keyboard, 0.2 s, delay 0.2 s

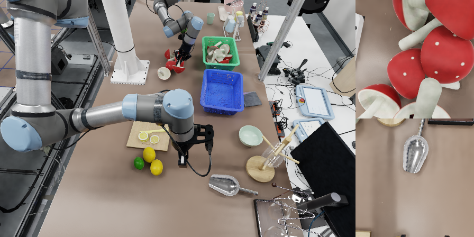R 33 679 294, 9 99 -6, -8 -5 -100, 52. L 15 905 1135, -37 92 -11, 90 39 21, 18. Camera 1011, 1 82 58, 100 -1 0

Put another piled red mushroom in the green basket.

R> x1 L> d3 r10 w3 x18
